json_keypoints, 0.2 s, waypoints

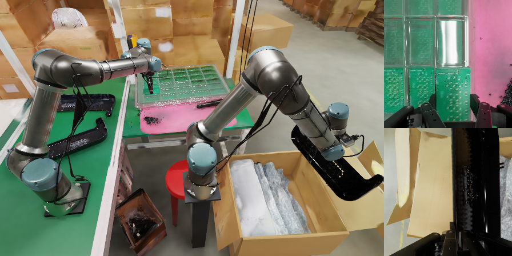R 109 -1022 834, 3 -41 -91, -12 90 -41, 7. L 669 -72 894, 0 0 -100, -100 -7 0, 59. Camera -503 -207 1670, 71 -8 -70, -11 -99 0
{"right": {"points": [105.4, -972.9, 943.4, 111.1, -1034.5, 839.7, 107.7, -1010.5, 828.6]}, "left": {"points": [669.5, -71.7, 1014.5, 629.8, -74.8, 894.5, 709.0, -69.2, 894.5]}}

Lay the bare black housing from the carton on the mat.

{"right": {"points": [157.9, -916.7, 1019.9, 165.2, -947.3, 903.7, 157.8, -929.0, 900.1]}, "left": {"points": [669.8, -71.9, 1013.0, 649.9, -73.3, 893.0, 688.9, -70.6, 892.9]}}
